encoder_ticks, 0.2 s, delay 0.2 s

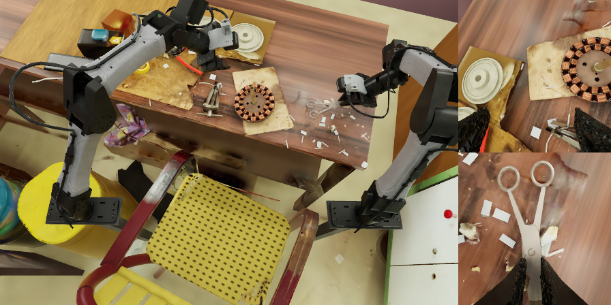R joints -9 114 78 -58 -31 -107, 354 -377 47, 2 52 -85, 99 9 8, 16. L joints -37 134 127 -44 21 46, 443 5 160, 25 -64 -72, -96 -8 -26, 81. Camera -157 -10 888, 36 0 -93, 1 -100 1
1945,3340,2934,1385,1692,828,16,1627,3568,3491,1546,2291,2572,81

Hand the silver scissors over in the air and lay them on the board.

1944,3329,2937,1382,1669,826,0,1627,3568,3491,1546,2291,2572,82
